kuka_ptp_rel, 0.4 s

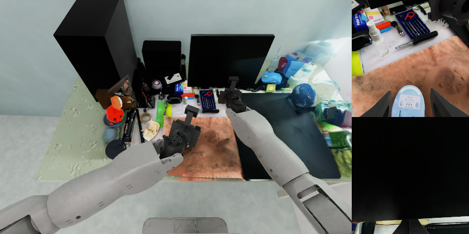R joints -19 -22 31 74 -39 -16 -24, 750 -206 22, 90 -3 -45, -3 -100 0, 0. L joints 20 39 -59 -120 63 33 -47, 485 -1 123, 71 -33 -62, -42 -91 0, 45. Torso joints -310. Base. Head 0 59. Camera 159 59 724, 52 -1 -85, 0 -100 0

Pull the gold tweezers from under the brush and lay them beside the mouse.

R: PTP_REL {A1 1.90, A2 5.12, A3 -2.49, A4 0.67, A5 0.31, A6 0.97, A7 -12.45}
